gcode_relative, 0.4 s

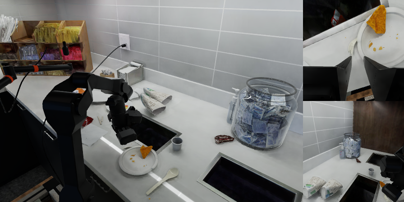R 275 160 61, 7 -3 -100, -33 -94 1, 24. Camera -63 -350 567, 61 63 -48, 71 -70 -1

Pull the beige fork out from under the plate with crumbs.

G91 G1 X1.1 Y11.1 Z-1.7 A-0.2 B0.0 C-0.3 S22.9
